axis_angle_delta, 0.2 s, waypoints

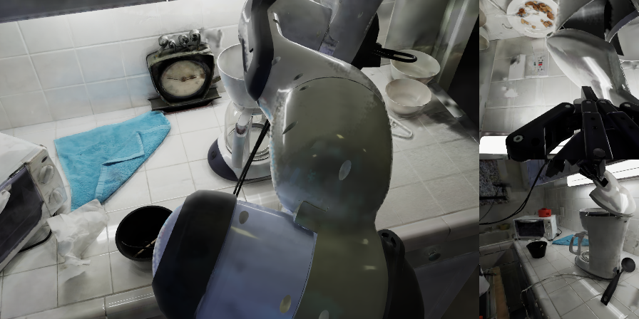R 532 -393 412, 72 -20 -67, 27 96 0, 0. Camera -209 3 908, 65 -21 -73, -31 -95 0

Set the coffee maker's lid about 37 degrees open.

position: -0.2 0.6 -0.4; rotation: 0.72 0.25 0.64 0.3
